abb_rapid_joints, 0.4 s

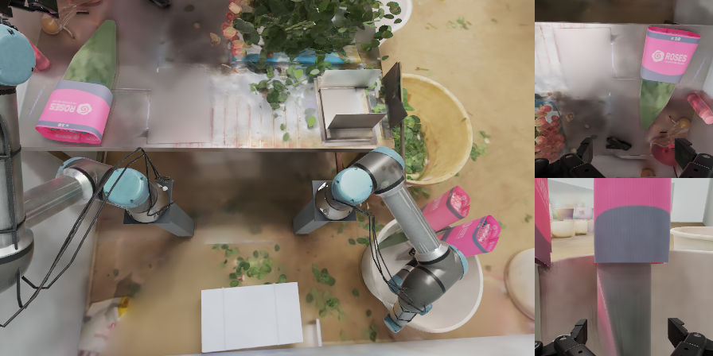R joints -55 14 51 9 21 -72, -199 -954 -413, 45 -83 -34, -88 -47 -2, 88. L joints 73 -128 88 -77 -81 -16, 290 443 564, 48 2 -88, -2 100 1, 88. Camera -248 -8 1097, 30 -7 -95, -3 -100 7
T_ROB_R: MoveAbsJ [-55.4,14.4,50.6,9.4,20.8,-72.3], vmax, fine, tool0;
T_ROB_R: g_MoveTo 87.6;
T_ROB_L: MoveAbsJ [72.6,-127.6,87.5,-77.2,-80.9,-16.1], vmax, fine, tool0;
T_ROB_L: g_MoveTo 87.5;

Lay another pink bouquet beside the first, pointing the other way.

T_ROB_R: MoveAbsJ [-50.8,14.2,50.0,-0.7,22.5,-60.5], vmax, fine, tool0;
T_ROB_L: g_MoveTo 87.6;
